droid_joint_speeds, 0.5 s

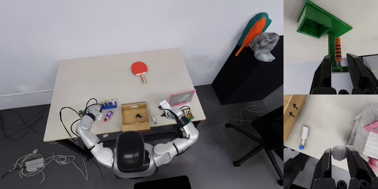R joints -56 -78 42 -6 83 77 -1, 305 -222 99, 44 12 -89, 48 -87 13, 22. L joints -91 57 -126 24 4 18 -59, 344 346 74, 20 62 -76, -95 31 1, 23. Camera -134 -40 1051, 54 -2 -84, -5 -100 -1

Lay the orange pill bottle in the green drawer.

[-0.72, -0.21, 0.87, -0.31, -1.19, -0.01, 1.29, 1.00, 0.00, 0.00, 0.00, 0.00, 0.00, 0.00, 0.00, 0.71]
